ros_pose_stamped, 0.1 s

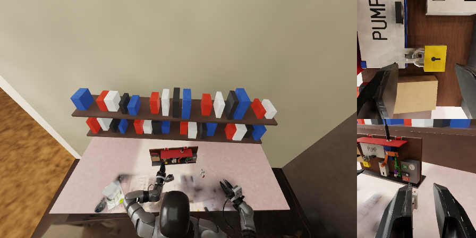R 236 -267 184, 84 53 -4, 53 -84 0, 21. L 369 109 83, 99 -13 -1, -1 -2 -100, 59. Camera -69 12 1021, 70 1 -72, 4 -100 3
right_pose: {position: {x: 0.2357, y: -0.2667, z: 0.1836}, orientation: {x: -0.694, y: -0.200, z: -0.664, w: 0.194}}
right_gripper: {position: 0.0207}
left_pose: {position: {x: 0.3695, y: 0.1086, z: 0.0825}, orientation: {x: -0.473, y: 0.528, z: -0.533, w: 0.462}}
left_gripper: {position: 0.0592}

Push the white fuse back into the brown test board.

right_gripper: {position: 0.0215}
left_pose: {position: {x: 0.3634, y: 0.1093, z: 0.0826}, orientation: {x: -0.471, y: 0.529, z: -0.534, w: 0.462}}
left_gripper: {position: 0.0602}
